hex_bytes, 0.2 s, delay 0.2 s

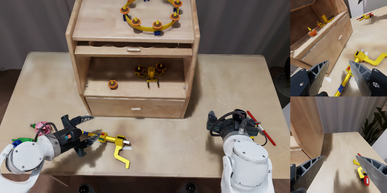R 277 690 349, 12 55 83, 99 -2 -13, 88. L -184 750 328, 62 50 60, 44 41 -80, 57. Camera 861, 0 85 52, 100 0 0

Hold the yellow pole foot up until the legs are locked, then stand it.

77594E8427B56528A00007D585C8546767938E85D0
